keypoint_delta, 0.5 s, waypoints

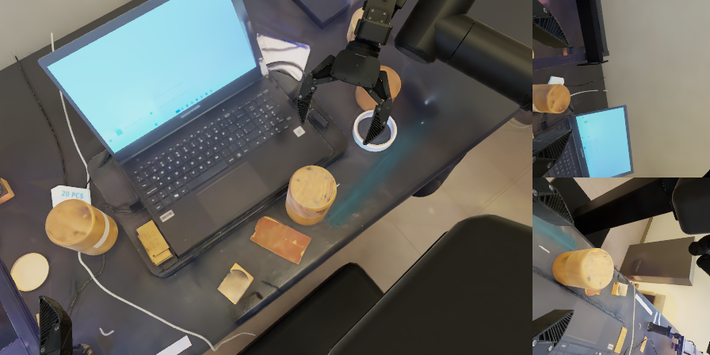R 107 623 282, -29 55 -79, -94 0 34, 108. L -325 498 13, -31 25 92, 94 -2 33, 108. Camera 778, 0 94 33, 100 0 0

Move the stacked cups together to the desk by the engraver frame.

R467504491538503514527504473
